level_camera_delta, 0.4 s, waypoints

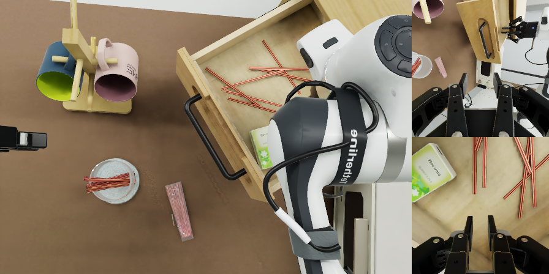R 255 721 126, 4 100 -2, 23 1 97, 21. L -193 615 50, 86 50 0, 50 -86 1, 44. Camera 1010, 9 99 10, 100 -9 0

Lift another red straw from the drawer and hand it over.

R496569508501501498501 L500500500500500500501
